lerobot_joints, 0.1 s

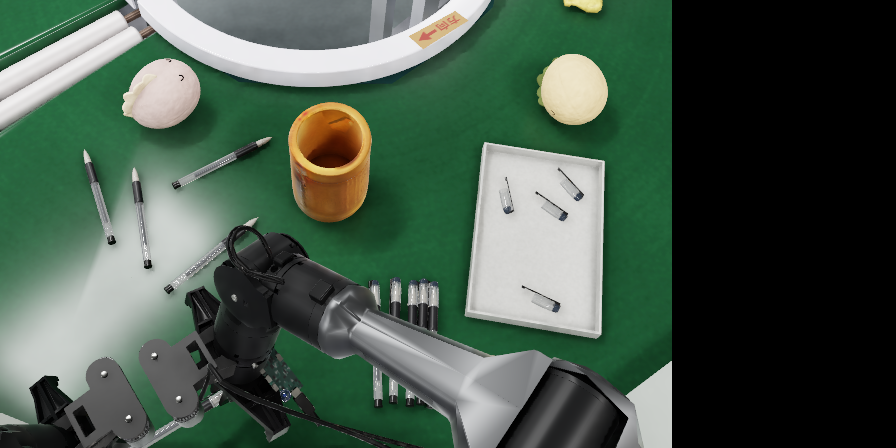R joints 52 121 -94 19 64 -78, 214 91 68, -17 24 -95, -84 -55 1, 12. L joints -26 60 -22 -17 41 43, 150 188 70, 21 -30 -93, 83 56 1, 5. Camera 7 -9 850, 45 -1 -89, 0 -100 2
{"right_j1.pos": 51.5, "right_j2.pos": 120.6, "right_j3.pos": -94.0, "right_j4.pos": 19.5, "right_j5.pos": 63.6, "right_j6.pos": -78.1, "right_grip.pos": 15, "left_j1.pos": -25.5, "left_j2.pos": 59.8, "left_j3.pos": -22.4, "left_j4.pos": -17.2, "left_j5.pos": 40.8, "left_j6.pos": 43.2, "left_grip.pos": 6}

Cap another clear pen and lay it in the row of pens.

{"right_j1.pos": 51.0, "right_j2.pos": 119.9, "right_j3.pos": -92.9, "right_j4.pos": 20.2, "right_j5.pos": 62.7, "right_j6.pos": -78.7, "right_grip.pos": 31, "left_j1.pos": -24.3, "left_j2.pos": 58.7, "left_j3.pos": -21.8, "left_j4.pos": -18.2, "left_j5.pos": 40.6, "left_j6.pos": 45.3, "left_grip.pos": 0}
